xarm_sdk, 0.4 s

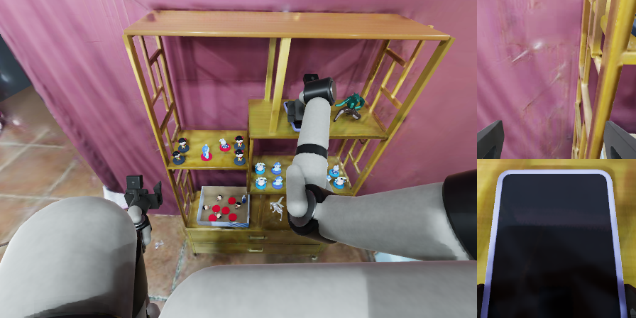R 697 -174 627, 71 5 -70, 4 -100 -2, 86. L 561 365 425, 98 -1 -17, -1 -100 0, 63. Base. Camera 60 63 1036, 72 -2 -70, -2 -100 1
right.set_servo_cartesian([697.1, -174.1, 627.1, -178.0, -45.6, 0.9])
right.set_gripper_position(809)
left.set_servo_cartesian([561.2, 365.0, 425.1, -179.7, -80.1, -0.9])
left.set_gripper_position(591)
base.move(0.0, 0.0, 0.0)

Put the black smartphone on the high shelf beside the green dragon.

right.set_servo_cartesian([704.2, -173.3, 616.8, -178.6, -44.8, 0.6])
right.set_gripper_position(663)
left.set_servo_cartesian([561.3, 365.1, 425.2, -180.0, -80.0, -0.6])
left.set_gripper_position(607)
